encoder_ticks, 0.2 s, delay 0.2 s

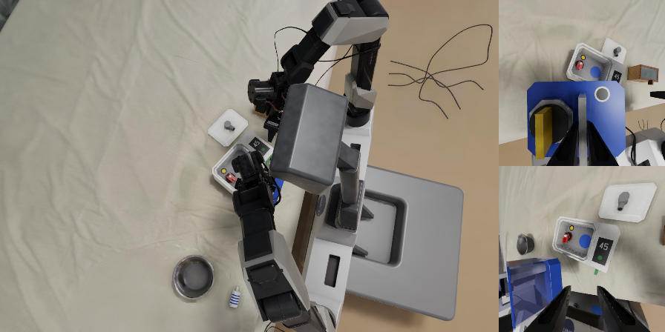R joints 30 86 -47 20 12 38, 228 -156 209, 3 44 -90, -14 -89 -44, 32. L joints -58 106 -82 43 7 -50, 217 26 236, -1 -28 -96, -8 -96 28, 8. Camera 207 206 1051, 7 -28 -96, -97 -26 0
2387,3028,1512,2276,2190,2483,32,1383,3252,1110,2535,2128,1477,8

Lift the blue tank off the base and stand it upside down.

2441,3019,1532,2291,2137,2519,32,1287,3435,1038,2611,2247,1384,0
